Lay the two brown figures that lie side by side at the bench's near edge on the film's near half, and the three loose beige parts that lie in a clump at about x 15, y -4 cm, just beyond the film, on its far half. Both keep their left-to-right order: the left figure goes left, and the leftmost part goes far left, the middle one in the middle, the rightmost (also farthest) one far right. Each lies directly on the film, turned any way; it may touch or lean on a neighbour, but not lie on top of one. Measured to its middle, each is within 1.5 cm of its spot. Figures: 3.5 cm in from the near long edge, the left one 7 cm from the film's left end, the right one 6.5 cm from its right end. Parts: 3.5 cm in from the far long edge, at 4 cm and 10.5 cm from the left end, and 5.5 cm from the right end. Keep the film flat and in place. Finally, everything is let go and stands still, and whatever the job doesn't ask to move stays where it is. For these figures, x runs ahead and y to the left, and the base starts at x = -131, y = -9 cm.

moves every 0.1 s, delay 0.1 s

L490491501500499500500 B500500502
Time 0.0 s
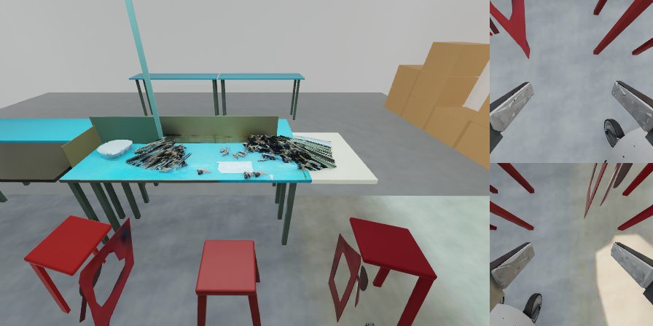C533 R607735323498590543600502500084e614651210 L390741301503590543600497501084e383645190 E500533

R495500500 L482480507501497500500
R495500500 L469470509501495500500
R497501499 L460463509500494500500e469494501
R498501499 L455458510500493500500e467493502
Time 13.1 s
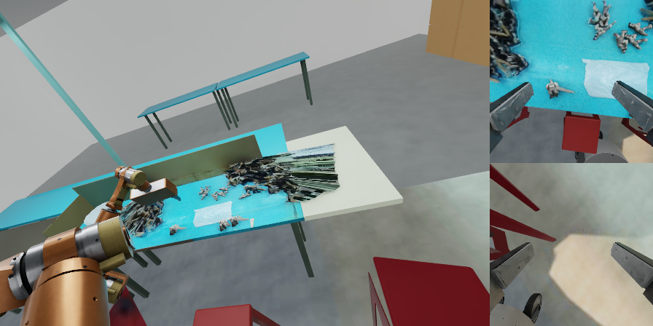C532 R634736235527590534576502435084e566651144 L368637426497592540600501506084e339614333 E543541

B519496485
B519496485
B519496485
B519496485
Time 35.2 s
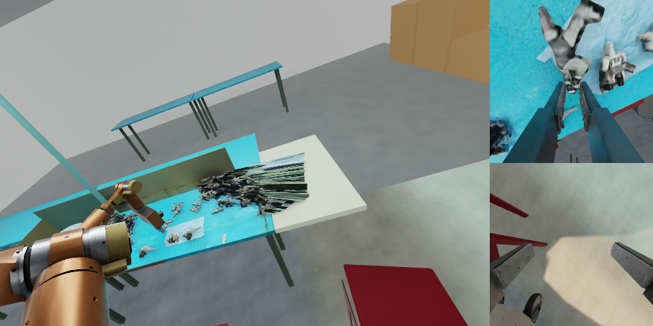C532 R633733230526590534577502436084e566649138 L341664402500600501580500440013e325598320 E543541

L500504500
hold
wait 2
L501501501
L503503502500501500500
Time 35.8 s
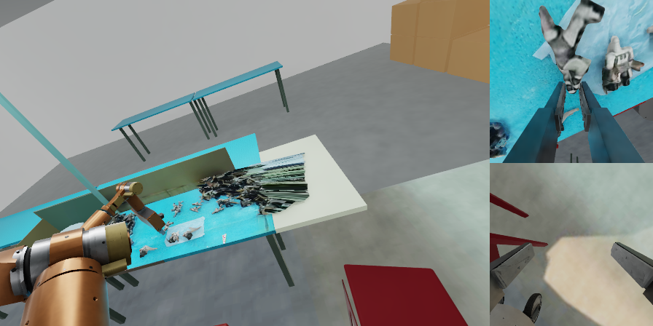C532 R633733230526590534577502436084e566649138 L341665402500600500580500440013e325598320 E543541

L502505501
L500507500
L500510501
L500513500
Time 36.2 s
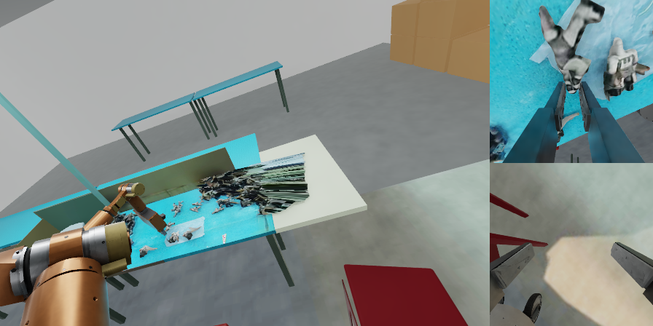C532 R633733230526590534577502436084e566649138 L341668403500600501579501439013e326599320 E543541

L500511500
L500507500
L501503500
hold
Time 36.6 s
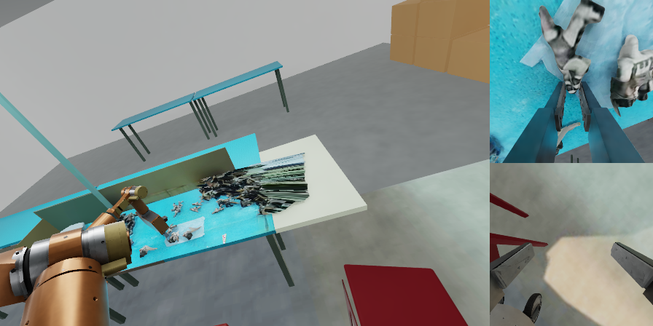C532 R633733230526590534577502436084e566649138 L341671403500600501579500439013e327601320 E543541

hold
hold
L500500500500500500514
L500500500500500500512
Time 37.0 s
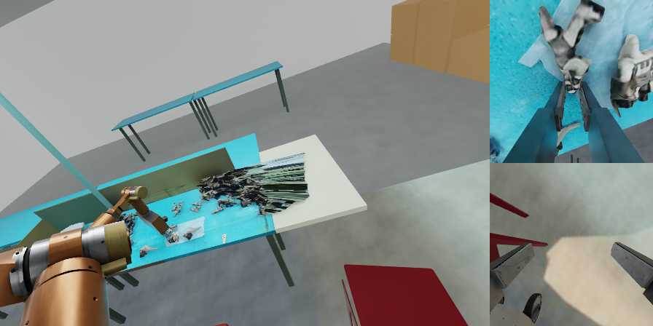C532 R633733230526590534577502436084e566649138 L341671403500600500579500439022e327601320 E543541

hold
hold
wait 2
L500488500
L500476500
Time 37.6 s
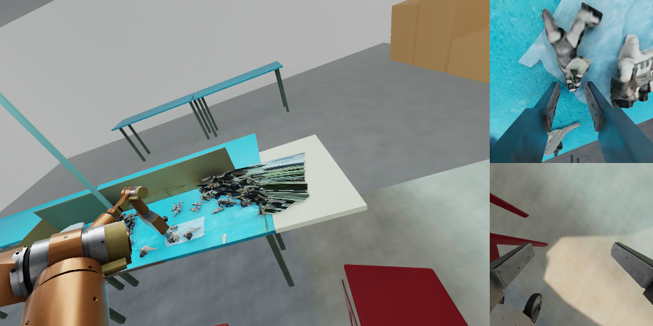C532 R633733230526590534577502436084e566649138 L342670403500600501579500439025e327600321 E543541

L505471509500484500500
L511469518500467500500
L517481525500462500500
L519493529500460500500
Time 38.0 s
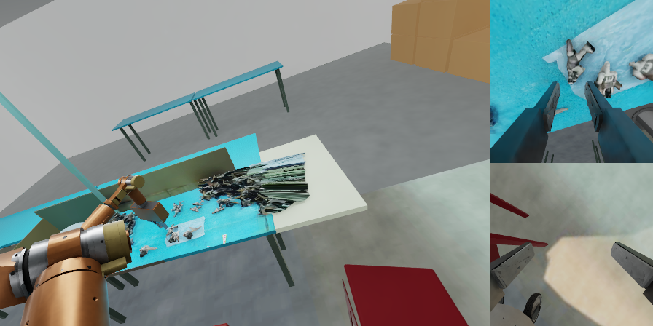C532 R633733230526590534577502436084e566649138 L345658409500600500597500476025e330600327 E543541

L519496529501460500500
L520499528501460500500
L519500527500460499500
L519499528501460499500
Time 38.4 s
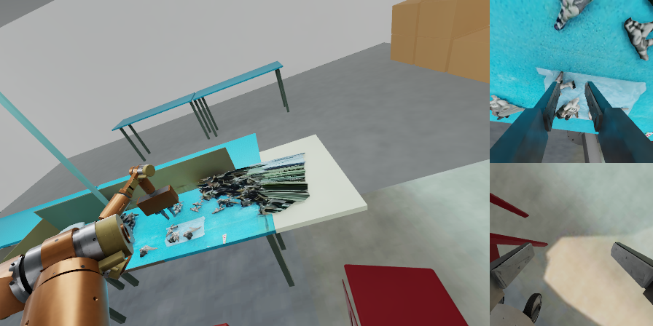C532 R633733230526590534577502436084e566649138 L353658421500600500592500539025e340605340 E543541

L520499529501460500500
L520499529500460500500
L521503529500462499500
L522507530501465499500
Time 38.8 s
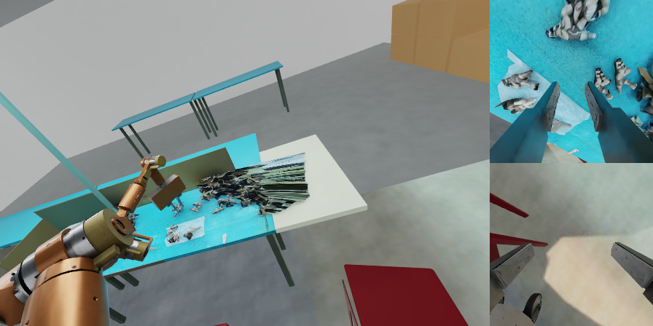C532 R633734230526590534577502436084e566649137 L361659433499600500552500585025e352608351 E543541

L514514519501477499500
L507518508500488499500
L502513503500494500500
L501508500
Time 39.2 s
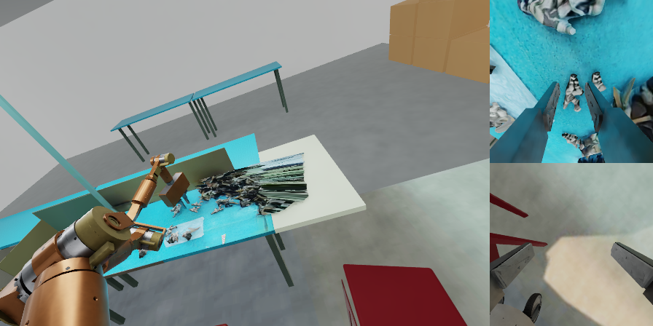C532 R633733230526590534577502436084e566649138 L365665438499600500530500595025e359610356 E543541

L500504499
hold
hold
hold
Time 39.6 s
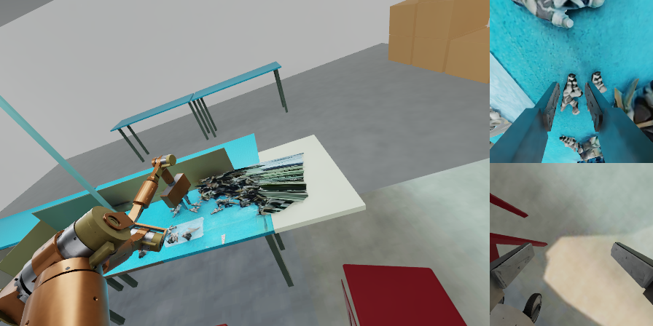C532 R633733230526590534577502436084e566649138 L365666438499600501530500595025e360611355 E543541

L498502500500497500500
L495503499500494500500
L497505499500496500500
L499507500
L500511500
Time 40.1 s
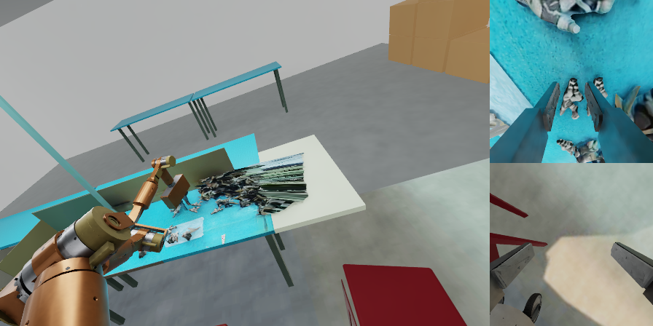C532 R633733230526590534577502436084e566649138 L363668438499600501525499597025e360611355 E543541

L500513500
L500510500
L500507499
L500503500
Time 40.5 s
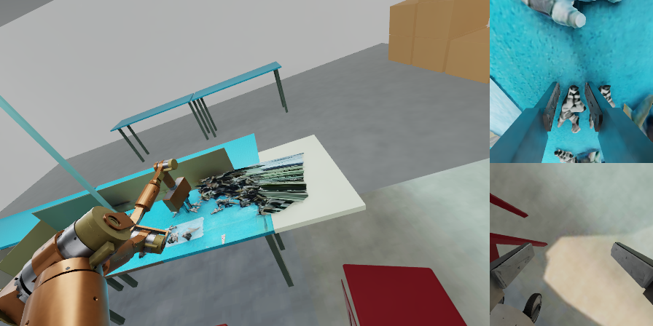C532 R633733230526590534577502436084e566649138 L363672438499600501525499597025e361612354 E543541

hold
hold
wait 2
L500500500500500500495
L500500500500501500495
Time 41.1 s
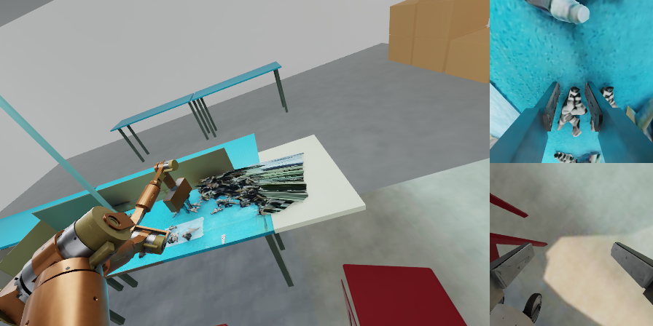C532 R633733230526590534577502436084e566649138 L363672438499600501525500597023e361613354 E543541

L500500500500500500493
L500500500500500500493
L500500500500500500493
L500500499500500500494
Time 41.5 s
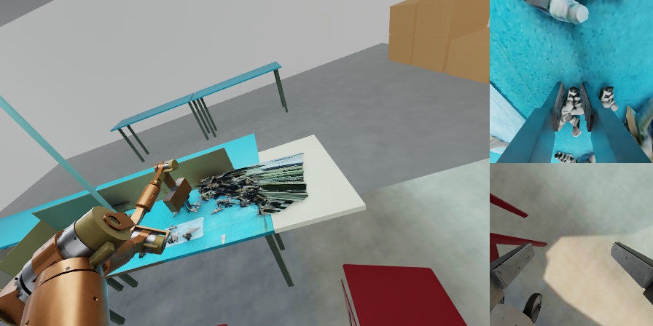C532 R633733230526590534577502436084e566649138 L363672438499600501525500597014e361613354 E543541

L500500499500500500495
L500500500500500500495
L500500500500500500495
L500489500500500500507
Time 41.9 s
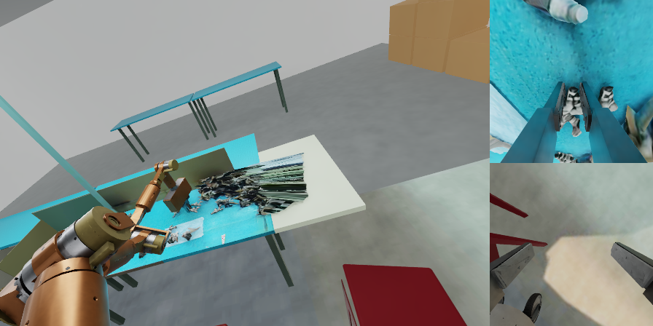C532 R633733230526590534577502436084e566649138 L363672438499600501525500597014e360612354 E543541

L500477500
L498470491500514500500
L496465483500528500500
L493478474500534500500
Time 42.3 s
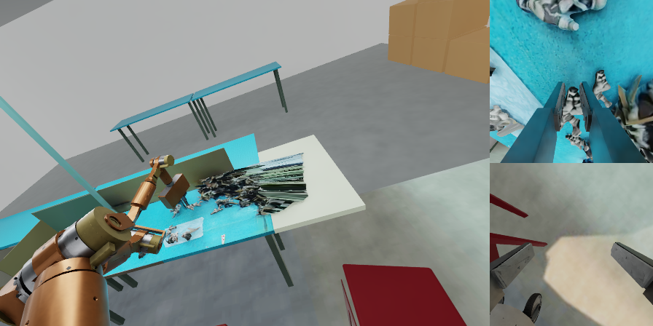C532 R633733230526590534577502436084e566649138 L363661434499600501545500589014e355610352 E543541

L490492467500538500500
L489501464499536501500
L490506465499533501500
L493513477500522500500
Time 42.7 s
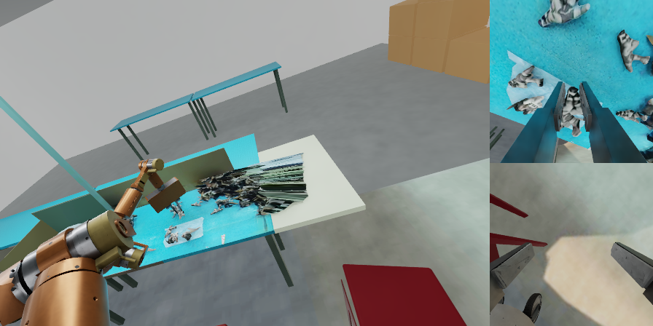C532 R633733230526590534577502436084e566649138 L359659420499600501586500551014e345609342 E543541

L495518487500511500500
L498514494499504501500
L500508498
L499504499
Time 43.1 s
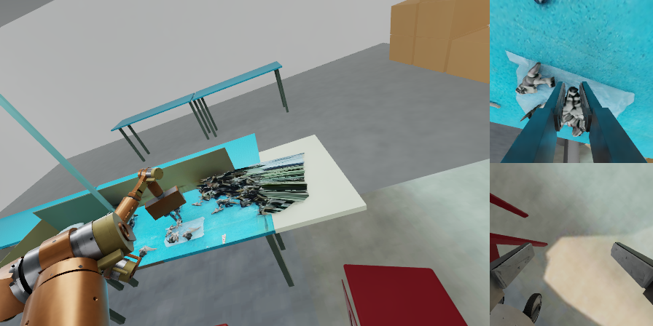C532 R633733230526590534577502436084e566649138 L358664417499600500591501542014e342610337 E543541

hold
hold
hold
L502501501500501500500
L504503502
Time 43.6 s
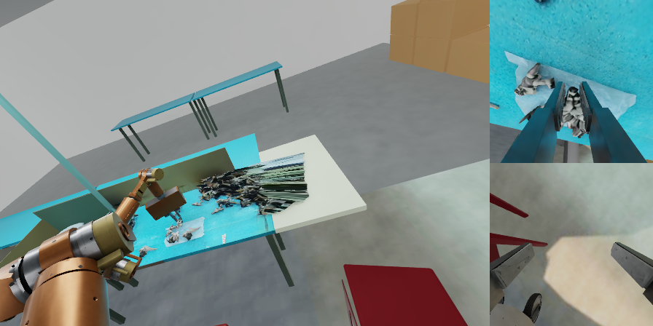C532 R633733230526590534577502436084e566649138 L359665417499600500591501542014e342610337 E543541

L503506501
L501507500
L500511499
L500514500
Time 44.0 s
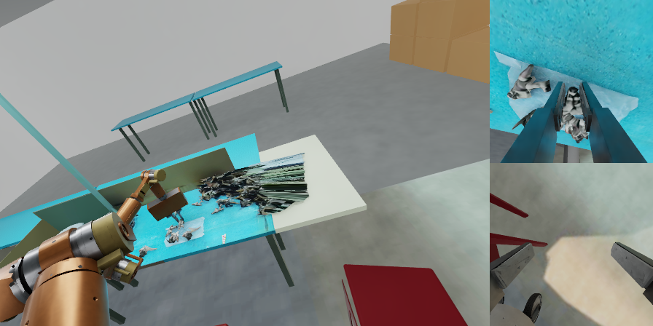C532 R633733230526590534577502436084e566649138 L359668417499600500591501542014e343611337 E543541

L500511500
L500507500
L500503500
hold
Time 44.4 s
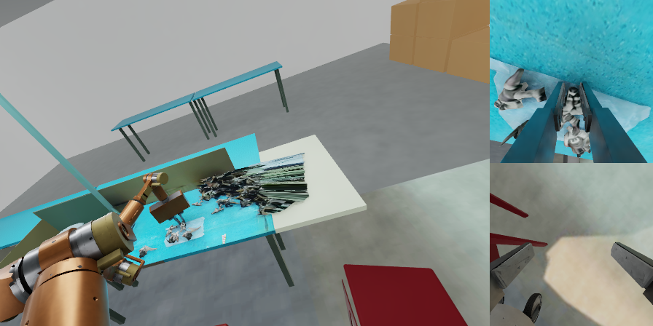C532 R633733230526590534577502436084e566649138 L359671417499600500591501542014e344612336 E543541

hold
hold
L500500500500500500514
L500500500500500500509
hold
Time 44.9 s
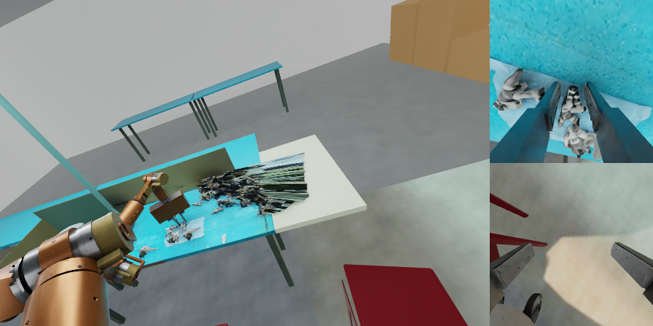C532 R633733230526590534577502436084e566649138 L359671417499600500591501542025e344612336 E543541

hold
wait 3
L500487500
L500473501
L503469516501482500500
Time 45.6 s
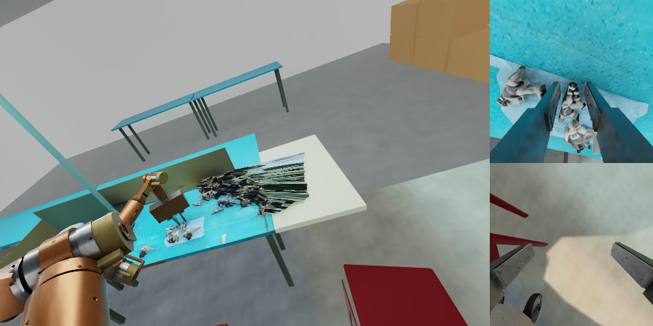C532 R633733230526590534577502436084e566649138 L360666417499600500591501542024e345612339 E543541

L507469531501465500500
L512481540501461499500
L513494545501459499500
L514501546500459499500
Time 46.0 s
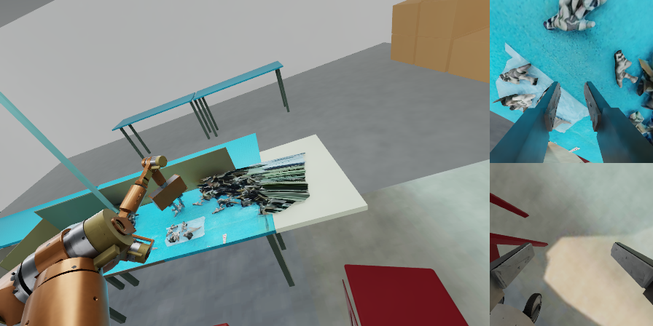C532 R633734230526590534577502436084e566649137 L363659433499600500552500585024e354608352 E543541

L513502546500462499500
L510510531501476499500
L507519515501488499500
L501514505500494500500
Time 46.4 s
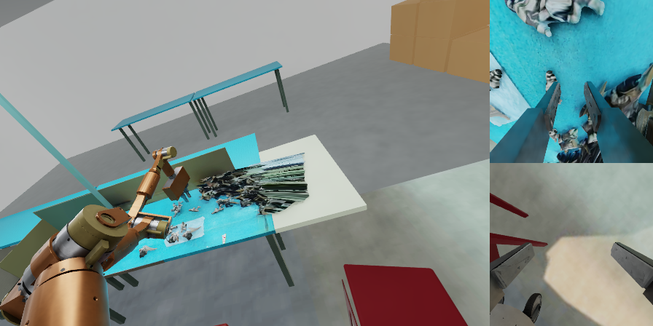C532 R633734229527590534577502436084e566649137 L367663446500600501515499599024e365607363 E543541

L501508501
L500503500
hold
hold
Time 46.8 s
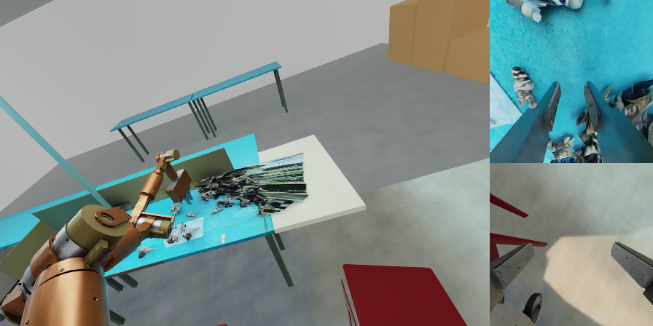C532 R633734230526590534577502436084e566649138 L367666446500600500513500599024e366608363 E543541

hold
L500499490500504500513
L500497479500508500513
L499497469500512501500
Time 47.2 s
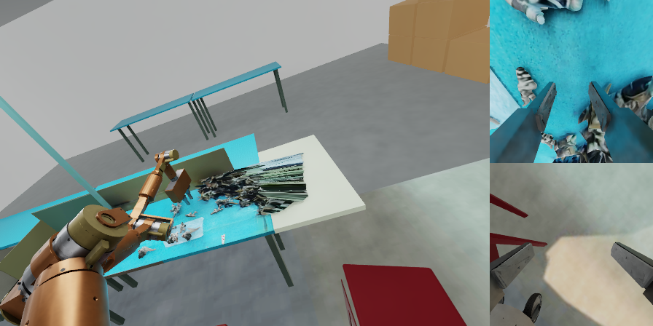C532 R633733230526590534577502436084e566649138 L366664443499600501519499598036e364610359 E543541

L499497464500516501500
L498500470499511500500
L498502478499505500500
L499504488
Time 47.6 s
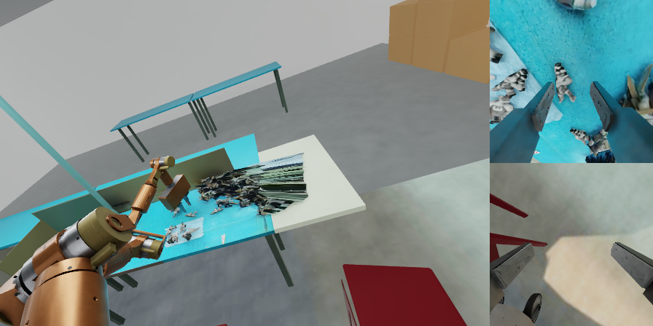C532 R633733230526590534577502436084e566649138 L366663430499600501535499594036e358614350 E543541

L500506497
L500503500
hold
hold
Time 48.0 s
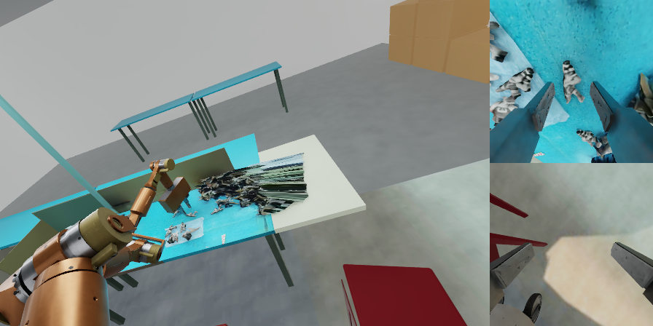C532 R633733230526590534577502436084e566649138 L367665429499600500535500594036e357616348 E543541

hold
L502502498
L503504497
L502506498
L500507500
L500512500
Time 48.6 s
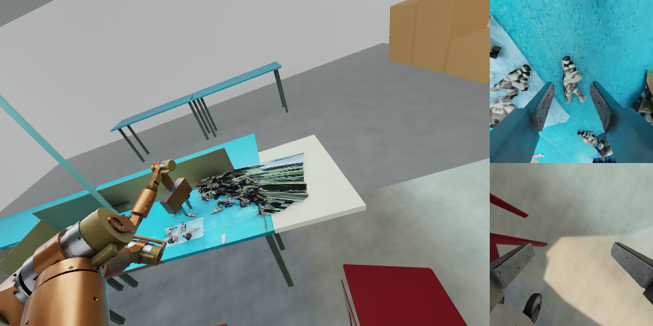C532 R633733230526590534577502436084e566649138 L368667429500600500536500593036e358617348 E543541

L500516500
L500513499
L500507500
L500503500
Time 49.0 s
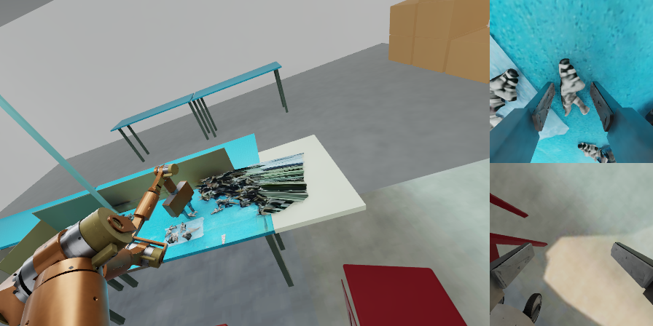C532 R633733230526590534577502436084e566649138 L368672429500600500535500594036e359618347 E543541

hold
hold
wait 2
L500500500500501500495
L500500500500501500495
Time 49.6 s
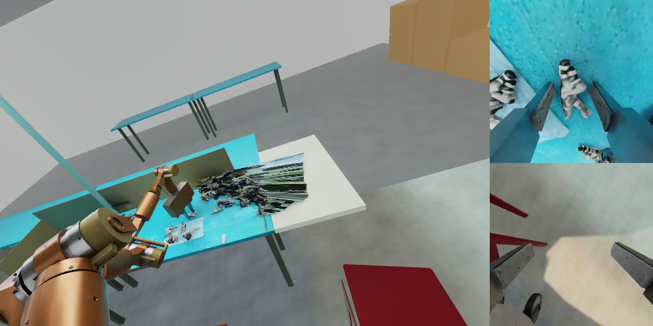C532 R633733230526590534577502436084e566649138 L368672429500600500536500593034e359618347 E543541

L500500500500500500493
L500500500500500500493
L500500500500500500493
L500500500500500500493
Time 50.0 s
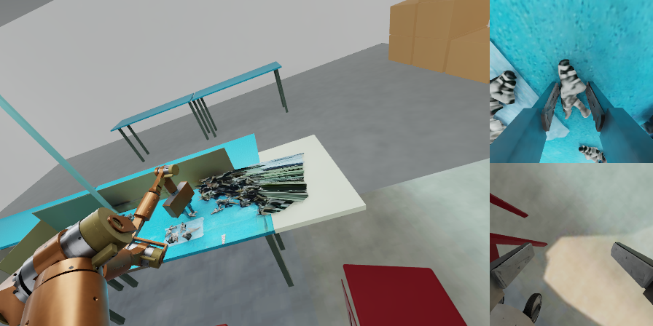C532 R633733230526590534577502436084e566649138 L368672429500600500536500593026e359618347 E543541

L499500500500500500493
L500500500500500500495
L500500500500500500495
L500488500500500500507
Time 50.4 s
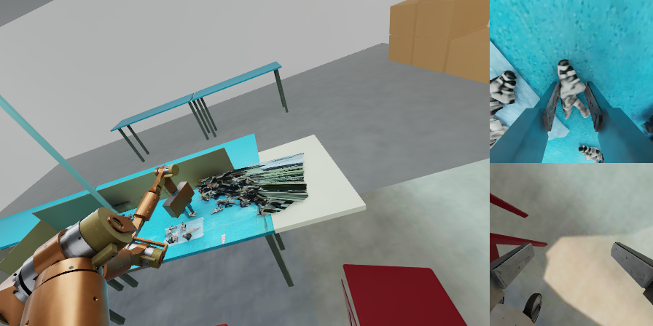C532 R633733230526590534577502436084e566649138 L368672429500600500536500593025e358618347 E543541

L500476500
L504468489
L508463478
L513481467
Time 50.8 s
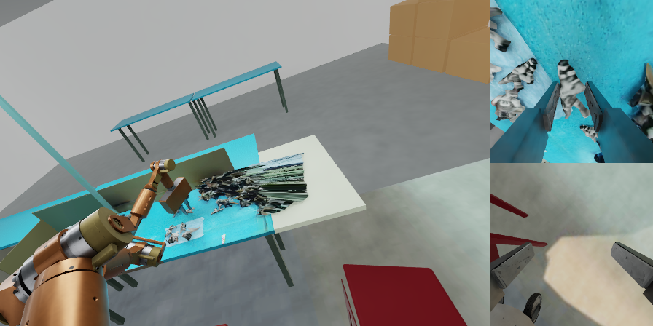C532 R633733230526590534577502436084e566649138 L369659424499600501536499593025e357618345 E543541

L516499459
L511512471
L505518488
L501514495
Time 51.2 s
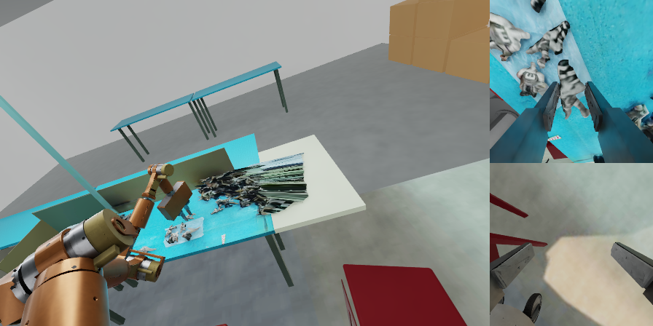C532 R633733230526590534577502436084e566649138 L374663413500600500536500593025e357623338 E543541

L500508498
L500504500
hold
hold
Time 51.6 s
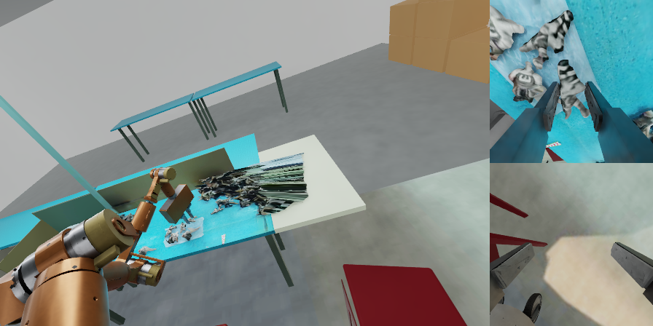C532 R633733230526590534577502436084e566649138 L375665412500600500536500593025e357624336 E543541

hold
L499503500500502500500
L499507501
L500512500
L500516500
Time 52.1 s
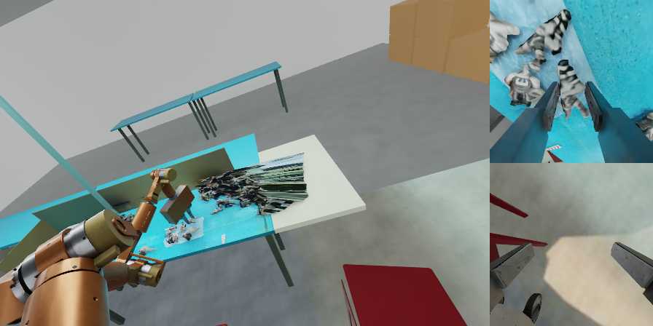C532 R633733230526590534577502436084e566649138 L375667413500600501537499593025e357625335 E543541

L500512500
L500507499
L500503500
hold
